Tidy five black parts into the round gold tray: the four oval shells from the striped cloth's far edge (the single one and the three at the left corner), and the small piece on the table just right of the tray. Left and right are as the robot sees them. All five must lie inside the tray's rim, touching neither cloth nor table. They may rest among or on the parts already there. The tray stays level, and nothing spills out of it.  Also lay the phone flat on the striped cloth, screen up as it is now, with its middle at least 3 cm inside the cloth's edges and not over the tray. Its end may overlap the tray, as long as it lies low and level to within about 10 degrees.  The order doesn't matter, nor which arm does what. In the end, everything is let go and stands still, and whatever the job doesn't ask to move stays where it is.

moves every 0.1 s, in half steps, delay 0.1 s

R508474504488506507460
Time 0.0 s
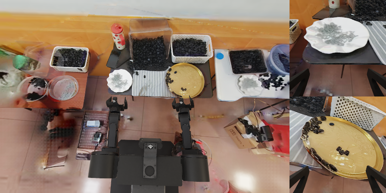C571 R574791343507533594595468505099e588788225 L458796345505539592600498495099e442791226

R522442511478514510460
R538418528484516513460
R550420542489516514463
R567458538480516514480
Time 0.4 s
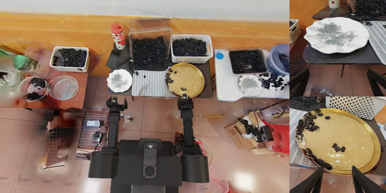C571 R579785345511554584598479501037e589788233 L458796345505539592600498495099e442791226

R577476541479516512493
R591486545476520509500
R594492542473520511500
R590492541473518511500
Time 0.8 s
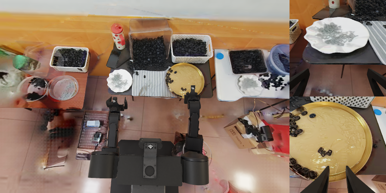C571 R589783350511568573599488496028e591785245 L458796345505539592600498495099e442791226

R592494541473520511500
R592494541473520511500
R591494539472520513500
R593496538472520513500
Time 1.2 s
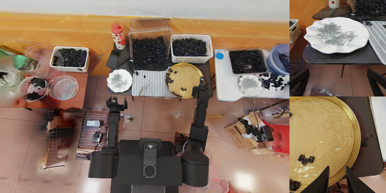C571 R602783357512582556599495487028e597779258 L458796345505539592600498495099e442791226

R593498538473520514500e556434565
R592514536482514510500e559438544
R597528534489508499500
R562552516493506501500
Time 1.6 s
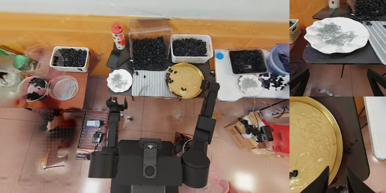C571 R617784364509590543597500478028e604770269 L458796345505539592600498495099e442791226

R529560504496504501500
R512538498
R507516497
R506508495
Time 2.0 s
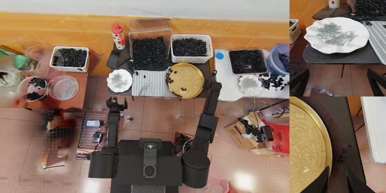C571 R622791367510590542597501476028e606768270 L458796345505539592600498495099e442791226

R506506495
R509506495e512494496
R509506495e512494496
R511506494
R513502494
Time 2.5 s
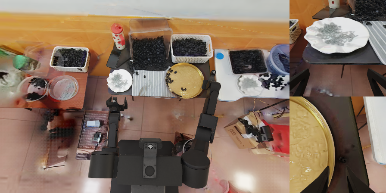C571 R621792367509590542597501477028e607767270 L458796345505539592600498495099e442791226

R509500498
R504500499
R504500499
hold
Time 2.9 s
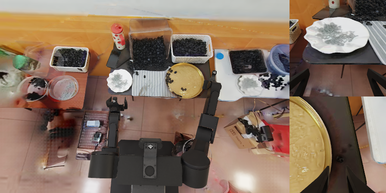C571 R623792366510590542597500476028e607767270 L458796345505539592600498495099e442791226

hold
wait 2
R509502508499498506500
R521504516502498512500
R523510515502502509500
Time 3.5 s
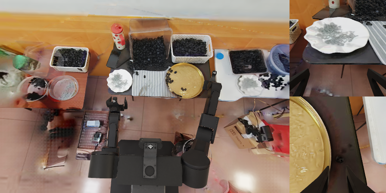C571 R623794366507591541597502478028e608767270 L458796345505539592600498495099e442791226

R514506514
R500498513
R498494510
R495488509
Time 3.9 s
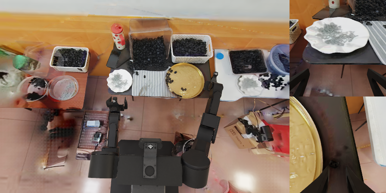C571 R626798367506591541597504476028e609766270 L458796345505539592600498495099e442791226

R493486511
R494486512
R493486511
R493486511
R496490508
R498492504
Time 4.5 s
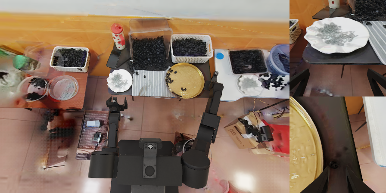C571 R626797367506591541597505476028e609766270 L458796345505539592600498495099e442791226

R498496501
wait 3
R495506504
R493512503
R487516506
R483520504
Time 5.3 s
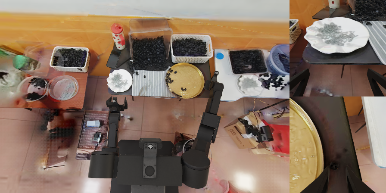C571 R626796368506590543597505476028e609766271 L458796345505539592600498495099e442791226

R484522503
R488522502
R493524498
R492524499
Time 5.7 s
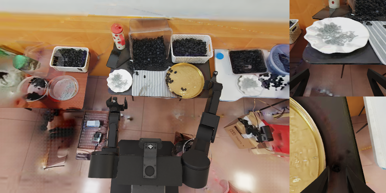C571 R625798369506590543597505476028e608766271 L458796345505539592600498495099e442791226

R490522498e504498499
R490518498e504498499
R496514495
R499514493
